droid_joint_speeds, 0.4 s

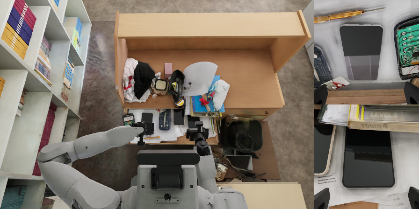R joints 26 -5 2 121 -7 -45 -5, 440 -215 49, 75 1 -66, 1 -100 0, 89. L joints 45 53 -78 -124 -58 -20 77, 425 119 118, 32 -2 -95, 5 100 0, 85. Camera 57 27 1351, 39 1 -92, 0 -100 -1

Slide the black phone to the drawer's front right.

[-0.19, -0.02, 0.00, -0.20, 0.00, 0.04, 0.03, 0.01, 0.00, 0.00, 0.00, 0.00, 0.00, 0.00, 0.00, 0.06]
